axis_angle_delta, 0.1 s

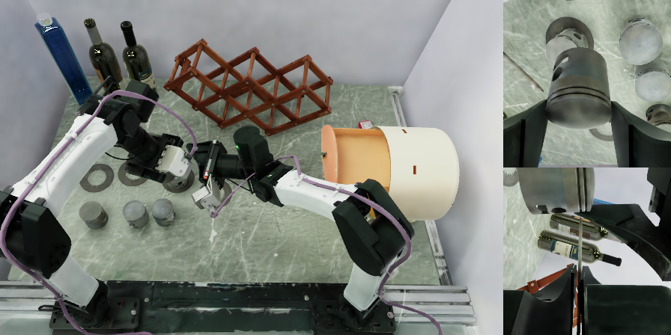R 343 95 206, 21 94 -27, -6 29 95, 2. L 316 178 182, 9 -35 -93, -91 35 -21, 57. Camera -150 -23 944, 52 -3 -85, 0 -100 4

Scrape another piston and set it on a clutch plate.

right rotation: -0.83 0.42 0.36 0.1; gripper: 0.0
left position: 0.7 -0.4 0.3; rotation: 0.08 -0.35 -0.93 12.5; gripper: 1.6
